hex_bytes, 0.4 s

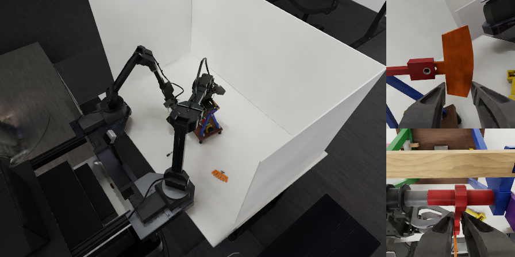R 36 1024 843, -13 99 -6, 50 1 -86, 7. L -36 1103 815, 47 2 -88, -77 49 -41, 30. Camera 1231, 0 81 58, 100 0 0

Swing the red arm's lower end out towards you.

800800800800800800FFF80080A7F9800800800FFF
